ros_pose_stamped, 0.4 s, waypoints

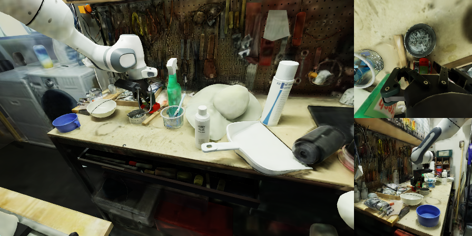R 619 -212 29, -1 -1 -100, 40 91 -1, 77. Camera -18 -596 434, 79 27 -55, 28 -96 -7
pose: {position: {x: 0.6187, y: -0.2119, z: 0.0292}, orientation: {x: -0.206, y: -0.978, z: 0.005, w: 0.002}}
gripper: {position: 0.0770}

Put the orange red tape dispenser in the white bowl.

pose: {position: {x: 0.6236, y: -0.2132, z: 0.0249}, orientation: {x: -0.205, y: -0.979, z: 0.002, w: 0.003}}
gripper: {position: 0.0183}
